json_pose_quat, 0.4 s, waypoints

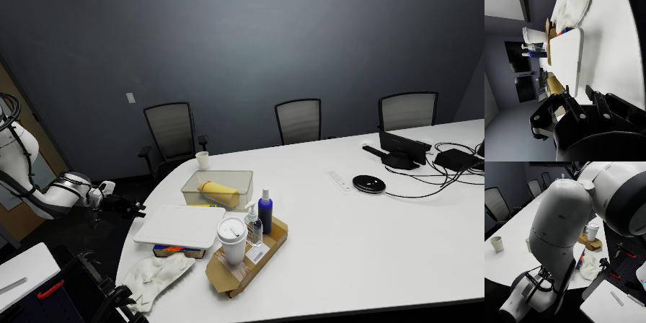R 443 270 75, 44 -82 -38, -15 35 -93, 46. Camera 205 -480 590, 72 52 -46, 54 -84 -11
{"arm": {"position": [0.443, 0.270, 0.075], "rotation": [0.145, -0.189, 0.808, -0.539], "gripper": 0.046}}

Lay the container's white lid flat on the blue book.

{"arm": {"position": [0.435, 0.274, 0.116], "rotation": [0.127, -0.190, 0.807, -0.545]}}
